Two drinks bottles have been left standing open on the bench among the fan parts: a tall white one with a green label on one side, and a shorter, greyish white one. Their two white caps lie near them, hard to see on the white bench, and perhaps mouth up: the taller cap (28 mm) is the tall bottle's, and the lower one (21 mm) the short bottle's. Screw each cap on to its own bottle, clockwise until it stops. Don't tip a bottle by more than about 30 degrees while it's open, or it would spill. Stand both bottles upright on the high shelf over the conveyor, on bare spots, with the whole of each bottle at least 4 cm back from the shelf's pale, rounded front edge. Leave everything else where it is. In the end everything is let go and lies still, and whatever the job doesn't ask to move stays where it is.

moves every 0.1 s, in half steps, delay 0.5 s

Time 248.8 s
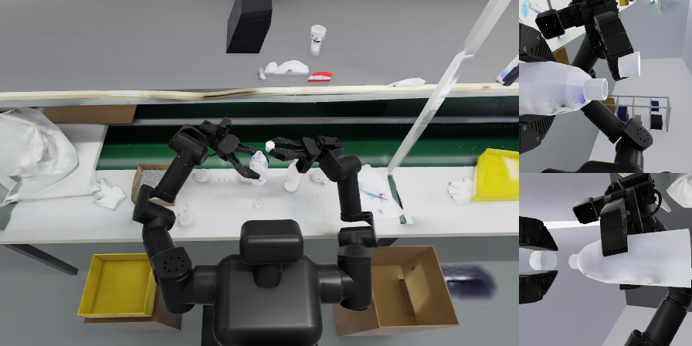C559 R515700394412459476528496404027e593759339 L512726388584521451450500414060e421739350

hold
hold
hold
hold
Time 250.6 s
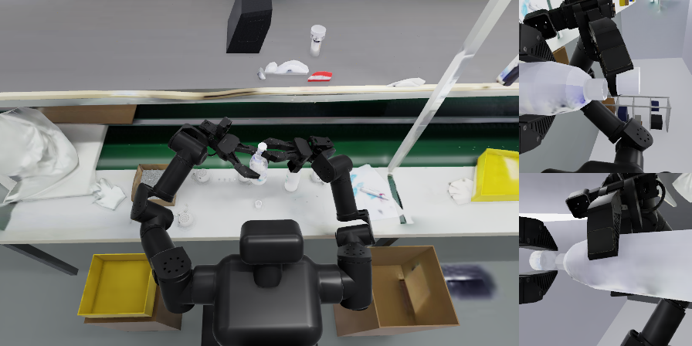C559 R508700391414457473530500405027e592759340 L512725388584521451450500414060e420737350

R500514500498500498514
R500508500498500498514
R498496500500500500512 Le492482504
R498486500500500500506 Le492482502
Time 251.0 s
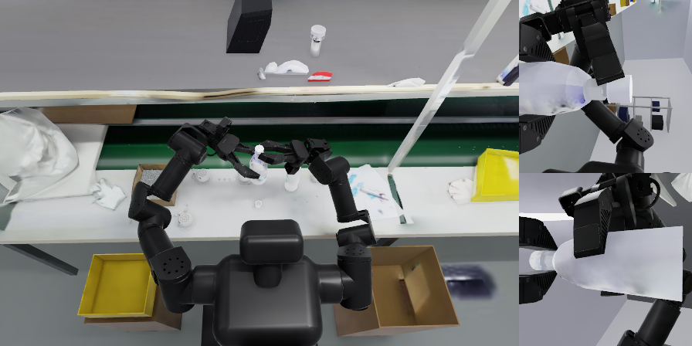C559 R506702391414457473530500405027e593760339 L512726388584521451450500413060e419736350

R498488500500500500462e510490506
R500494498500498500461e510492504
R500504498500498498471
R500502500500500498474
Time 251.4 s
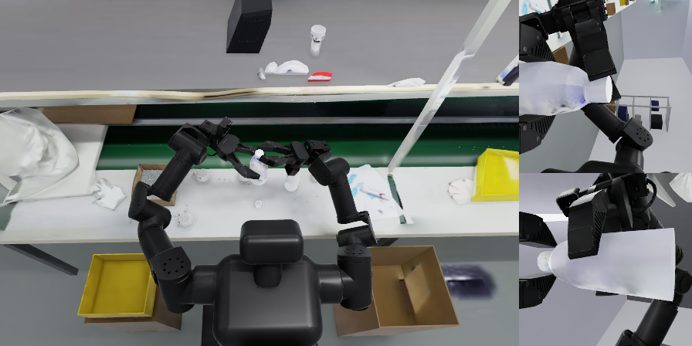C559 R506703391414457473530500405036e593760338 L512725388584521451449500414060e418736350

R500506500500500500474
R498510500500500500474
R498510500498508500490 L500498502500494500490e482490493
R498508500498516498490 L502498504500486500490e469492484
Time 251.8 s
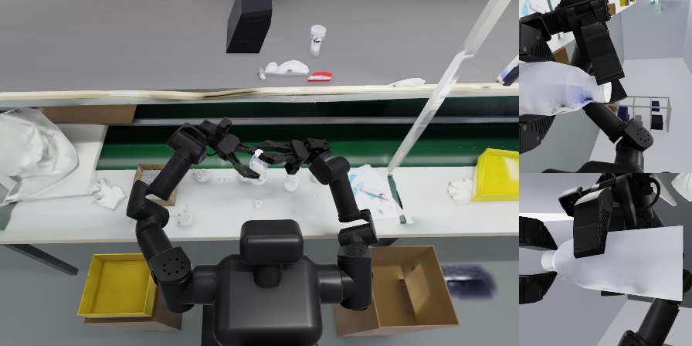C559 R506701391414457473530500405027e594759339 L512725388584521451450500414060e417734350

R500510498500526498490 L504498504502474500490
R500510496500534500490 L504498504502466500490
R500512494498536500490 L502500502500464500490
R500512494498536498490 L502498502500464500490
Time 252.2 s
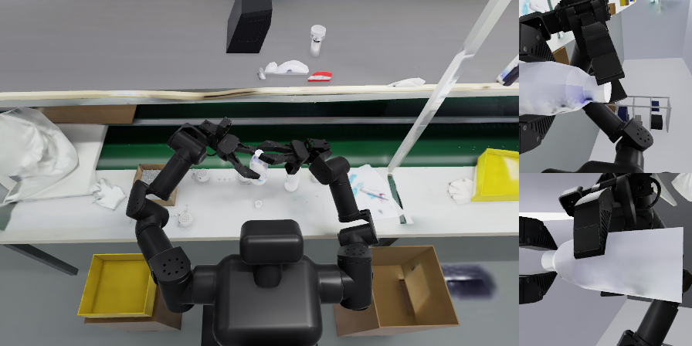C559 R506702391414457474529500404027e594760338 L512726388585521452451499413060e416734349

R500510494500536498490 L500498504502464500490
R500510494500538498490 L500496506502464498490
R500510494498538500490e519518435 L500496504500464498490
R500510494498536500490e515516437 L498496504500462500490
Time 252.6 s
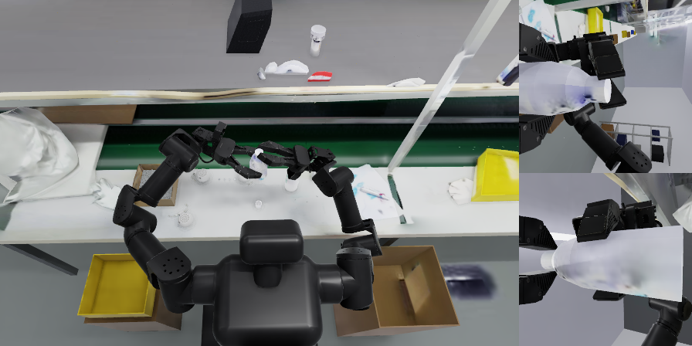C559 R506702392410457493508500400028e597765329 L513726390593521471470499405060e407734343

R498512494500536498490 L496498506502462502490e472510455
R500510494500536498490 L496496506502464500490e478512459
R498508494498534500490 L496494506502464498490
R496508496498534500490 L496496506502464500490
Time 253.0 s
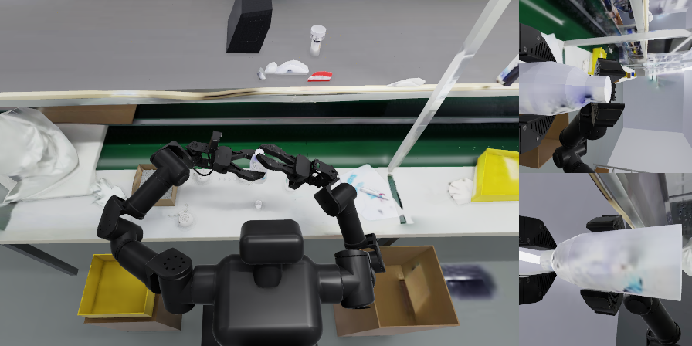C559 R506702392412457519479500402028e600771316 L514726392598521497497499400060e398735333

R496506496498536500490 L496494506502462500490
R496506494498536500490 L496496506502464500490
R496506494498528500490e497504478 L498496500502474500490
R496506494498520500490e502500490 L498496498502480498490
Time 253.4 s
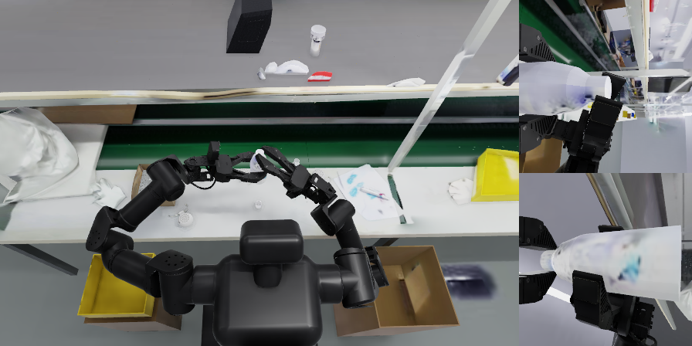C559 R507702392420457543452500412027e600774305 L513726394594521525526499403060e392736324

R494506496498508498516 L500496498502490498490
R496506500498500498516
R496504500500492498513 L502496498500508500490
R500500500500484500506 L502498496500516500490
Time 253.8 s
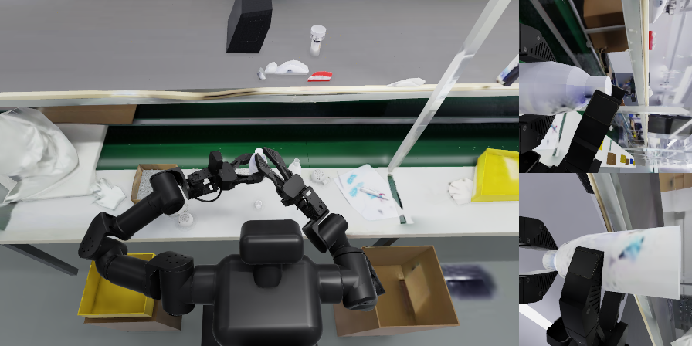C559 R507702392435457563431500428027e597776297 L512726396584522550551500414060e389735319

R504500504500474500500 L500498500500526500490
R506500504502466498500 L502498496500536500490
R508502508500464498500e534478542 L502498498500536500490
R508502510500464500500e532476548 L502498498500536498490e526518533
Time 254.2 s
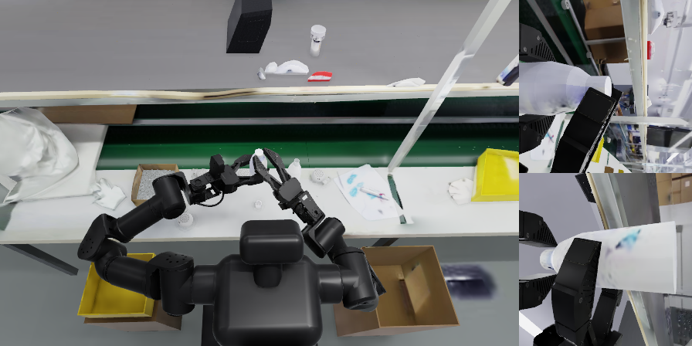C559 R506703391438458566427500431038e598776297 L512726395582521554555500417060e389735318

R506500510502464498500 L504498496500538498490e532520540
R506500510500464498500 L502496498500536500490
R506498508500464498500 L500496498500536500490
R504498508500464500500 L500498498500536500490
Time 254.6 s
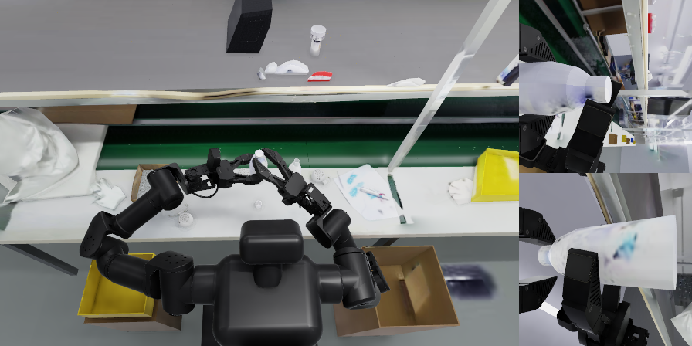C559 R505703390424457550445499416042e601774301 L513726393592521534535500406060e390735321

R502498506500472500493 L502500500500528500490
R500498506500480500493 L502500502500520498490
R500498502502490500460 L502500502500510500490
R500500502500498500463 L502502504
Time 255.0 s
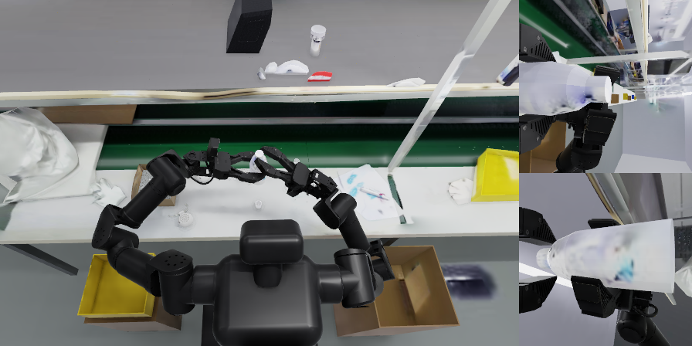C559 R506703390413458526472499404042e605769311 L513725391598521506506500400060e396738328

R498502500500508500474 L502500502500492500490
R498502500500516500474 L502500504500484500490
R498504498500526498474 L502502504500472500490
R500504496500536498490 L502500504500464500490
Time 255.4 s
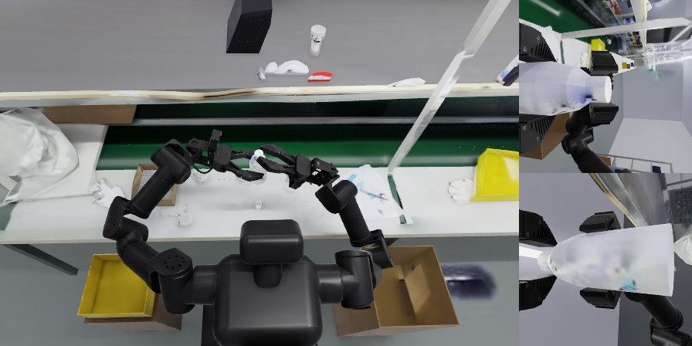C559 R506703391410457509490500401032e605766320 L513725390597521488487500401060e401738335

R498506492500538500490 L498502502500464500490e474514455
R498504492500536500490 L498502502500464500490e480516457
R498504494498536500490e504510452 L498500504500462500490
R498504492498538500490e500510456 L496500504502462500490
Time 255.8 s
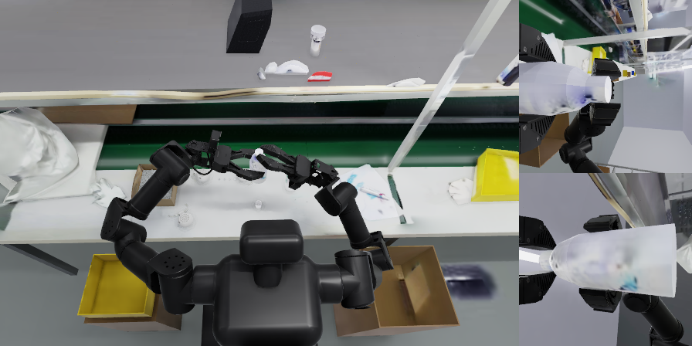C559 R506703392411457517481500402028e605767317 L513725392598521497497500400060e399738333

R498506492500538500490 L496500504502462500490
R498504494500536500490 L496500504500462500490
R496504496498528500490 L496500502500472502490
R496502496498520500490 L498498498502480502490
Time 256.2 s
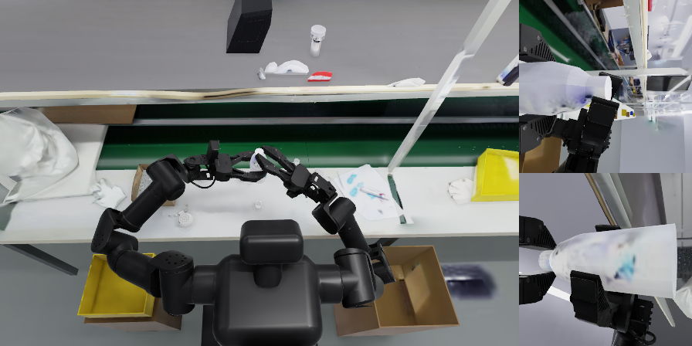C559 R506703392420458542454500411028e605771307 L513725394595521524525499403060e394740324

R496504496500510500536 L500500498502490500490
R496504496500502500536e508496500 L502500496
R498504500498500500531e510494504
R500500500500500500514
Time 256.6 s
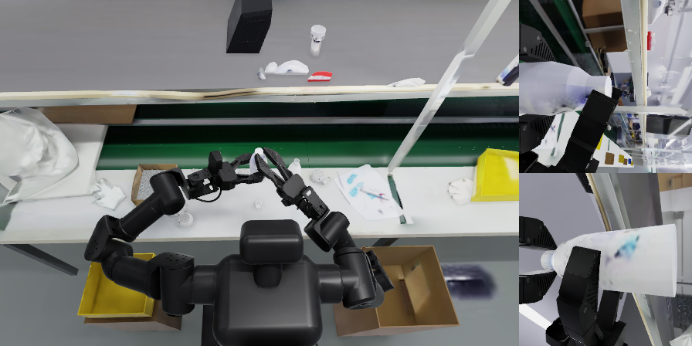C559 R507703392434458562431500428027e603773300 L512725396584521550551499414060e391740319

hold
hold
hold
hold
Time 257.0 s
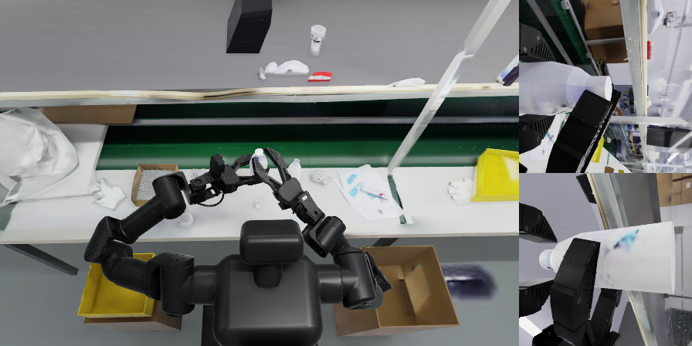C559 R506703392439458567426500433053e602774298 L512725396581521555556500417060e391741318

L492492510
L483484517500496500490
L466472538500490500490
L456462548500490500490
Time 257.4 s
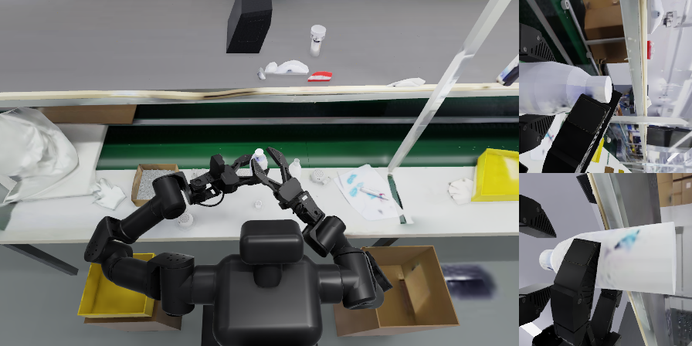C559 R506703392439458567426500433062e603774299 L512725396581521555556500417060e391740318

L445452559502488500490
L443448561502486500490
L441446561500486500490
L439444559500486500490
L435434555502486500490
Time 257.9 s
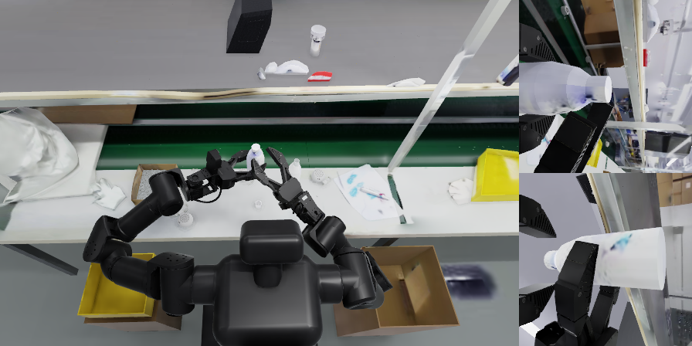C559 R506703391439458567426500433062e603774299 L508722400579521557559499419060e391739319

L430430549502488500490e503474520
L424422542502486500490e501472516
L422416536500484498490
L419414522502480500490
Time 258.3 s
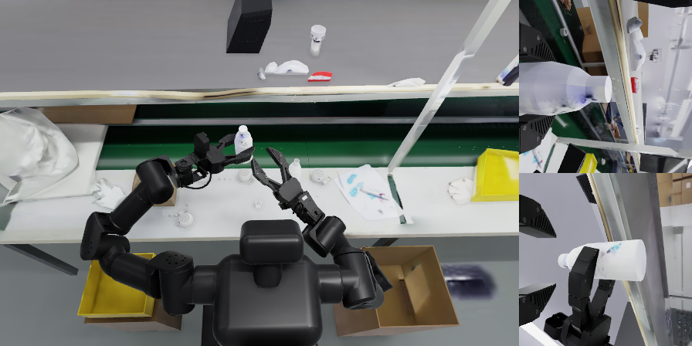C559 R506703391439457567426500433062e603774299 L496712412574521564566499425060e390734322

L415414514502476500490
L422418500502474500490
L426422492502474500490
L444440491502480500490
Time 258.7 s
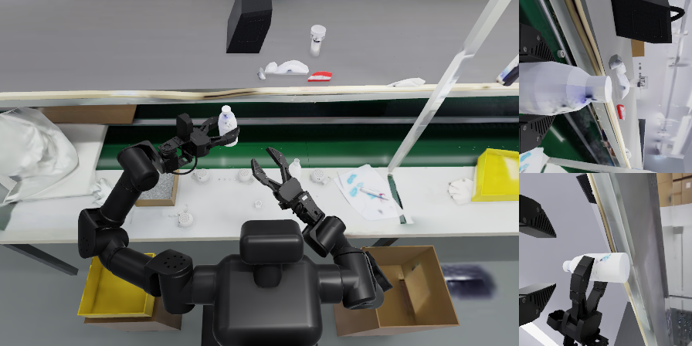C559 R506703391439457567426500433062e603774299 L482698421567522571573499431060e390728325

L460456496502486500490
L482482499500494500490
L494496500
hold
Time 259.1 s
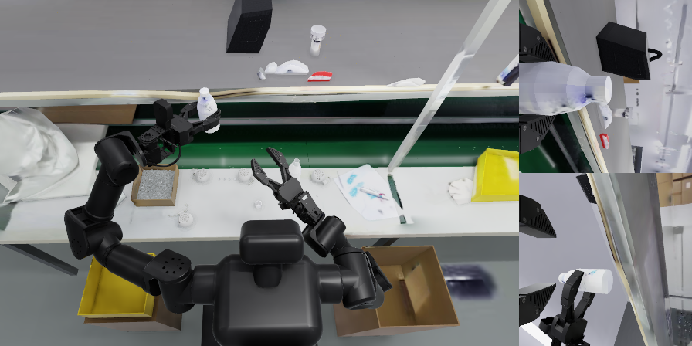C559 R506703391439457567426500433062e603774299 L466683423554522581583499445060e388720325

hold
hold
hold
L497488518500496500490
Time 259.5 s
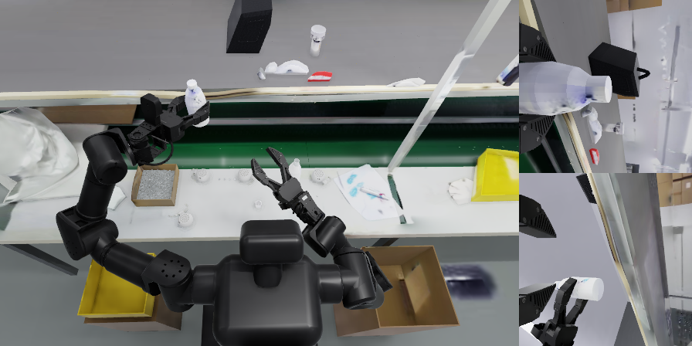C559 R506703391439457567426500433062e603774299 L460675422547520586588500452060e387715324

L494472536500492500490
L498466550500490500490
L495466560500488500490
L500478544500492500490
L500490544500494500490
L495500558500492500490
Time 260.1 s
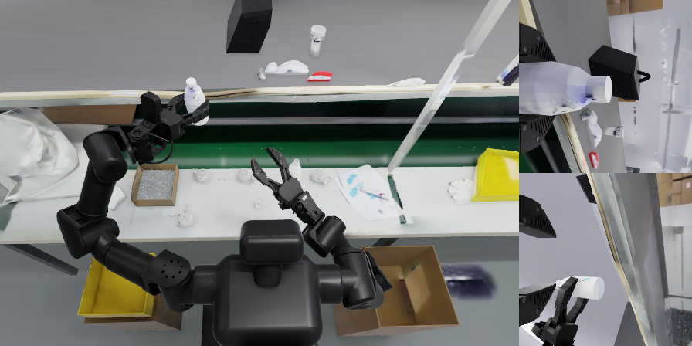C559 R506703391439457567426500433062e603774299 L459674424545521587589500454060e388714326

L497508566500492500490
L497506566500492500490
L499506564498492500490
L499504564498492498490
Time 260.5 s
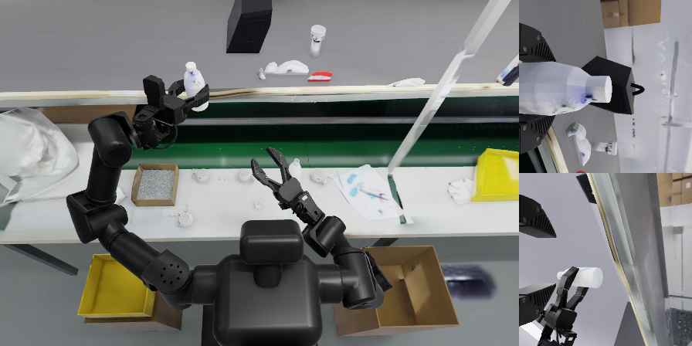C559 R506703391439457567426500433062e603774299 L458669435538521590592500461060e394711335

L497504564500490498490e536498534
L497506564500490500490e539498532
L501508562500492500490
L497504564500492500490
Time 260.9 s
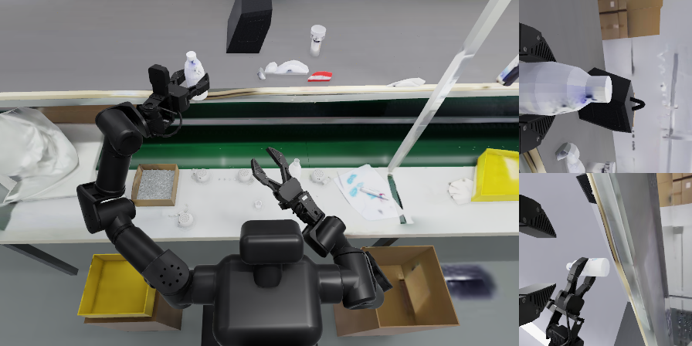C559 R506703391439457567426500433062e603774299 L456670448532521592594501467060e399710341

L499506564498492498490
L497506564498492498490
L500504538
L498502532500496500490
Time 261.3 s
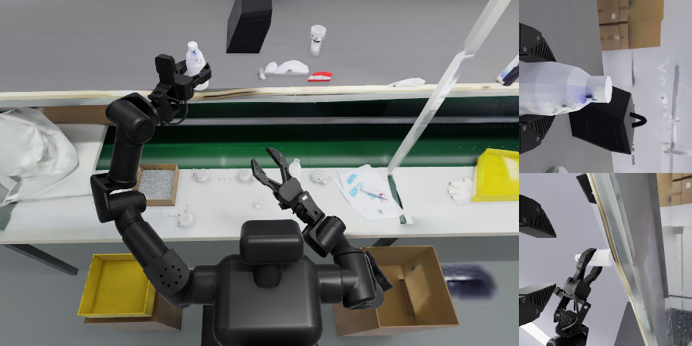C559 R506703391439457567426500433062e603774299 L455671462525521595597501474060e406709347

L496500540502494500490
L502506538500494500490
L503502520
L503502514
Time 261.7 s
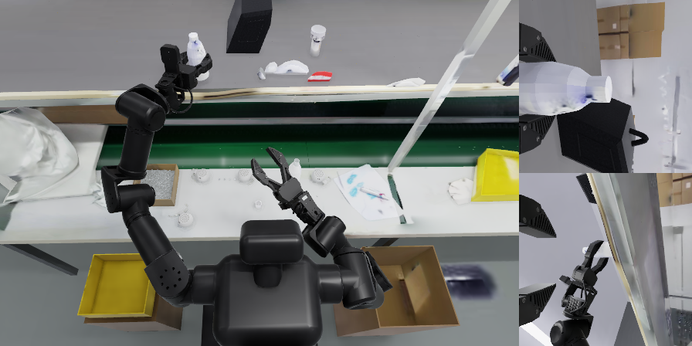C559 R506703391439457567426500433062e603774299 L454672475520521596598500480060e413706352

L501506518
L501512518
L501508512500498500490
L502504510
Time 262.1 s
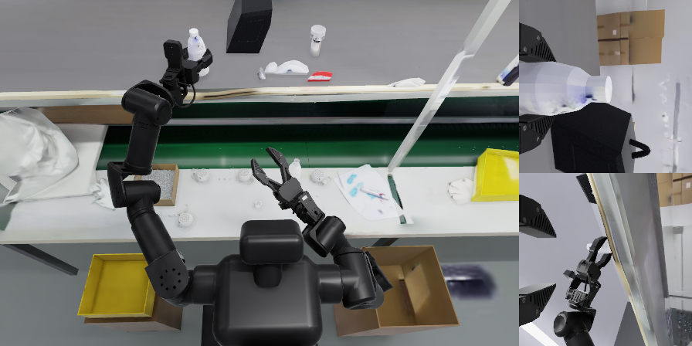C559 R506703391439457567426500433062e603774299 L453673482516521597599500484060e417704354

L506504506
L504508506
L504508506
L504512508
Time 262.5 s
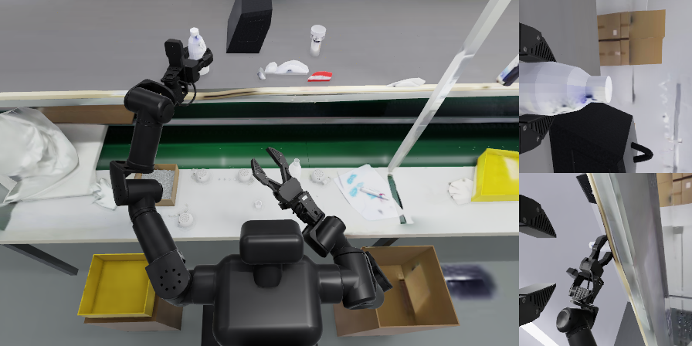C559 R506703391439457567426500433062e603774299 L452675485515521597599500485060e418703355

L504510506
L504506502
L504502500
L504502500
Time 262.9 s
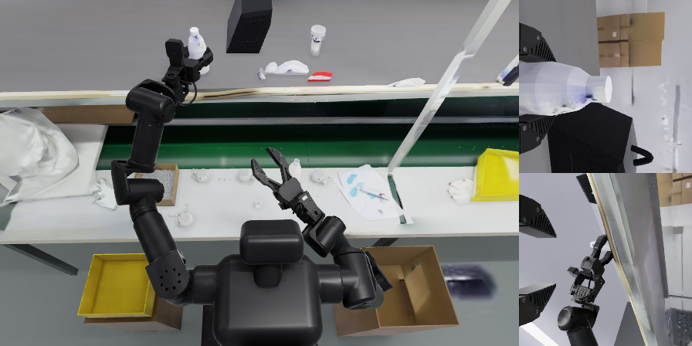C559 R506703391439457567426500433062e603774299 L452675486514520597599500485060e419704355

L504502500
L504504500
L504502500
L504502500
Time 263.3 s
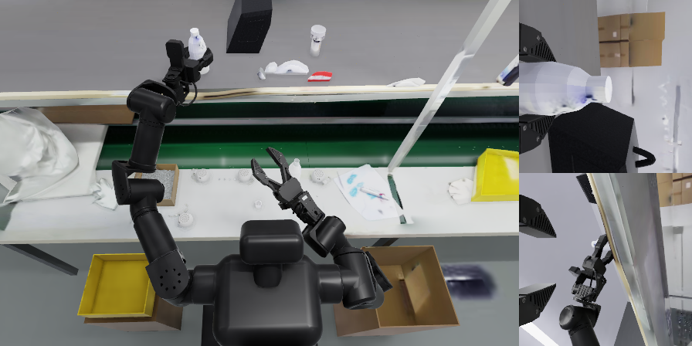C559 R506703391439457567426500433062e603774299 L452676487514520597599500485060e419704355

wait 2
L500502500498500500532
L500502500498500500532
L497490486500500500530
L493476470502500500515
L485458443502500500511
L484448425500500500508
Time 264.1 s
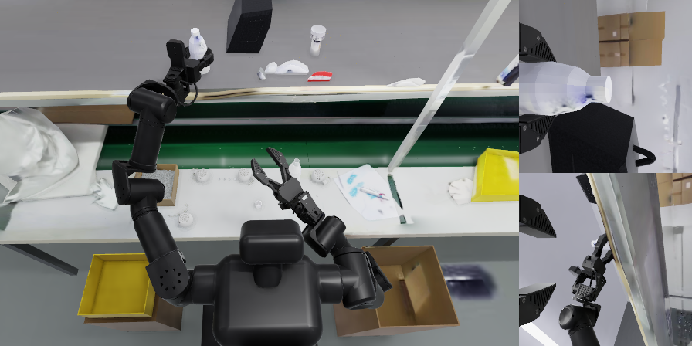C559 R506703391439457567426500433062e603774299 L453676487515521597599500485061e419704355

L484436419502498500511
L484434417504500500509
L487446435504500500508
L484460455502498500505e494498496
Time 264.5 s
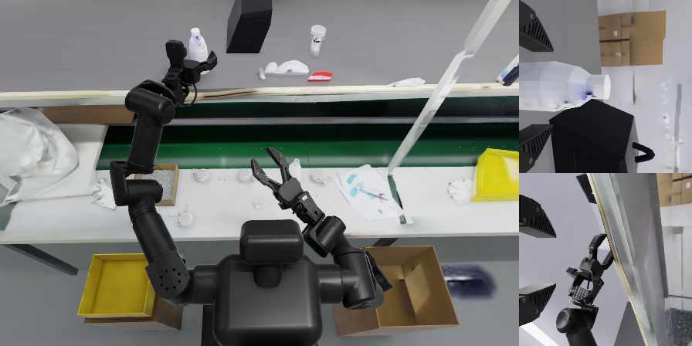C559 R506703391439457567426500433062e603774299 L453675483515522596599500485093e417704354

L495480478e502500502
L498488492
hold
hold
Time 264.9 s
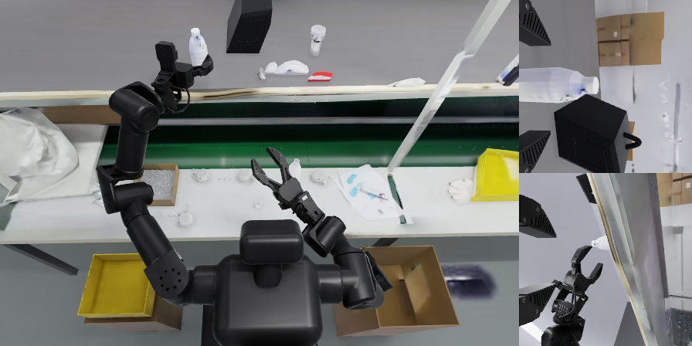C559 R506703391439457567426500433062e603774299 L450665467515522596599500485104e411703351

hold
hold
hold
hold
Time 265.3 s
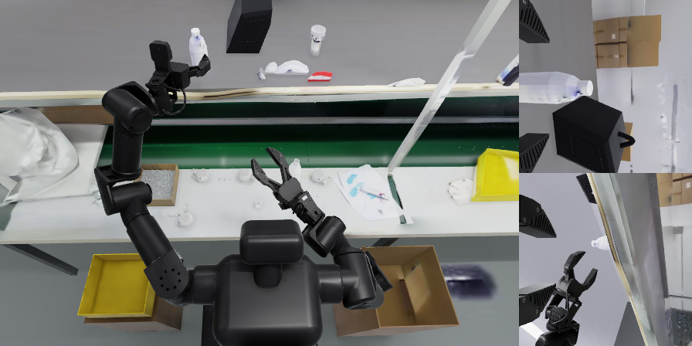C559 R506703391439457567426500433062e603774298 L449661463514521597599500485108e411703350

hold
R502504502496498502500 L502502492500502500500
R506508502492496504500 L505506484500506500500
R512514507488494507506 L503514472500508500500
R516518509483494511506 L506518460500510500500
R523524511479492517510 L510524448502514500500
R525528511475490519507 L511526440502518500500
R529530515473490519511e515494481 L511530438500518500500
R527530515473488519508e519492485 L511528438500516500500
R529534515473490517511 L513528439500518500500e458522456
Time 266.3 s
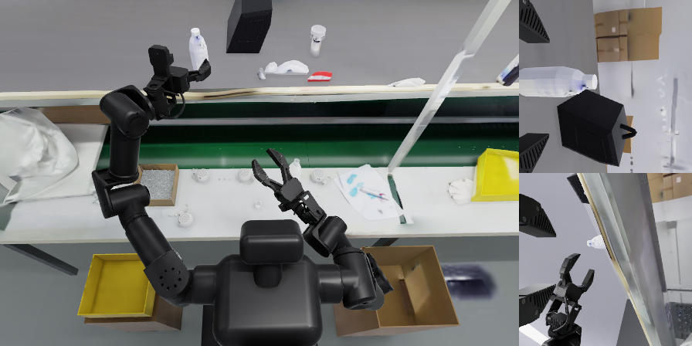C559 R507705392438460567429492430064e603774297 L451663458520521596598500480108e408705348

R527532513473490517508 L513528439500518500500e458520452
R527532513471488517511 L511534446500516502500
R527532513471488517508 L516540451500518502500
R529532513473490517511 L516548461498518502492
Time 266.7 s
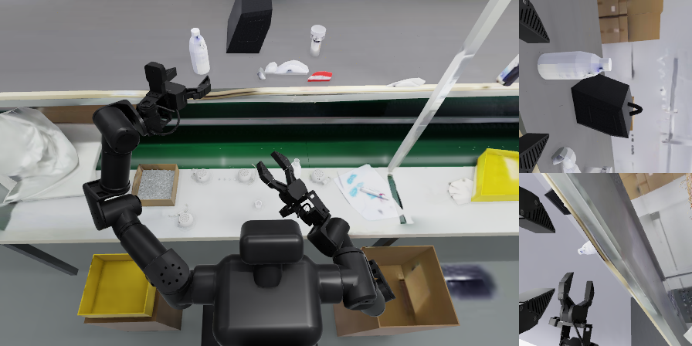C559 R512711394437464569439469427075e604774292 L454668445532521592594500467108e401712342

R527532513473490519508 L518554469498518502492
R527532513473488519511 L519562477498518502486
R527532513473488517508 L519568481498520502489
R527534513473490517509 L521570483496520502485
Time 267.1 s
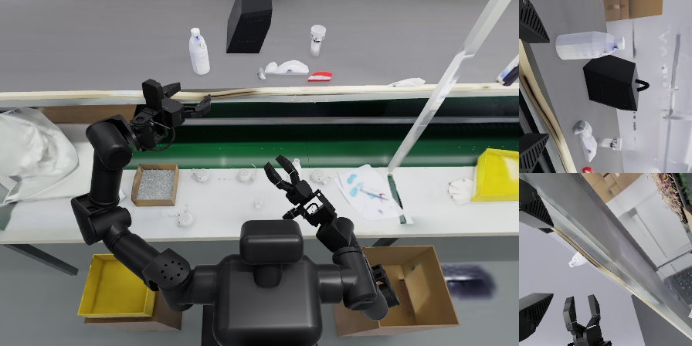C559 R517717396435469570452446431087e606773288 L458674433545521587589500454108e393717334

R527534513473492517506 L519570485496518504489
R527534511471494519506 L521568483496518504485
R527534511471494519500 L521570483496520502489
R528536509471496517500 L521570483496520502486
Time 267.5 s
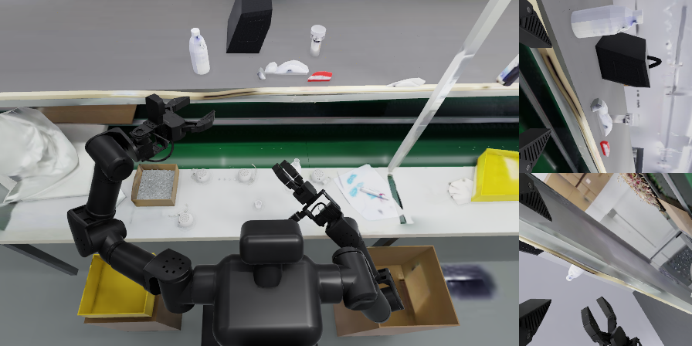C559 R522723398433474569467427440098e608771286 L462685426557522579581500441097e389723327

R529538511469498517500 L519572485496518504490
R528536507469498519500 L521570483496516504489e503528486
R528536507471498519500 L523572483496512504493e505532486
R528536507471498519500 L525568481498510502494
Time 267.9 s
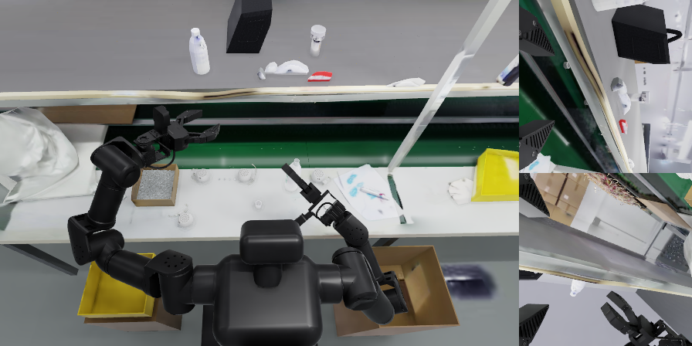C559 R527729400431478569483412456106e610770285 L467699423568525569571501430081e387728321

R528538509469498517500e514488491 L525566481498508502500
R528536509469498517500e516488493 L523570481496504502500
R528536507469498519500 L523570481496502504500
R528536507471498519500 L523570481
